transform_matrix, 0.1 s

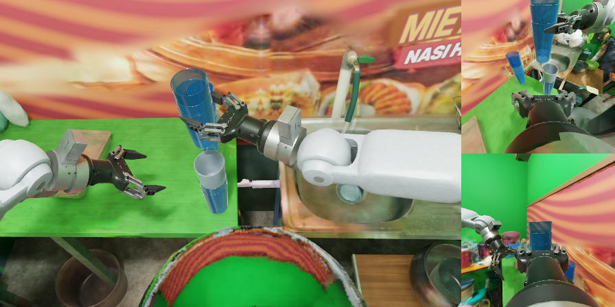R 503 131 389, 49 87 -2, 87 -49 3, 72. L 432 231 240, 43 -59 -68, -82 -57 -2, 101. Camera -7 -1 936, 57 7 -82, 3 -100 -6
right matrix: -0.018 0.874 0.486 0.503 0.031 -0.485 0.874 0.131 0.999 0.030 -0.018 0.389; gripper: 0.072
left matrix: 0.374 -0.824 0.427 0.432 -0.571 -0.567 -0.594 0.231 0.731 -0.022 -0.682 0.240; gripper: 0.101

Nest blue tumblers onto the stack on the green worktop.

right matrix: -0.028 0.865 0.500 0.519 0.016 -0.500 0.866 0.134 0.999 0.032 0.000 0.395; gripper: 0.055
left matrix: 0.362 -0.823 0.438 0.429 -0.564 -0.567 -0.600 0.223 0.742 -0.030 -0.670 0.242; gripper: 0.102
